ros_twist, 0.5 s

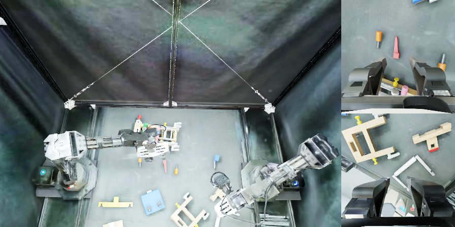R -149 -223 183, -11 17 -98, 46 -87 -20, 29. L 76 55 101, -15 -28 -95, -12 96 -27, 43. Camera -215 28 1236, 44 -2 -90, 1 -100 3

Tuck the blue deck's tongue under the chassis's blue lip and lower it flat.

right_twist: {linear: {x: 0.000, y: 0.000, z: 0.000}, angular: {x: 0.00, y: 0.00, z: 0.00}}
right_gripper: {position: 0.029}
left_twist: {linear: {x: -0.140, y: -0.015, z: -0.006}, angular: {x: 0.17, y: 0.16, z: 0.22}}
left_gripper: {position: 0.044}
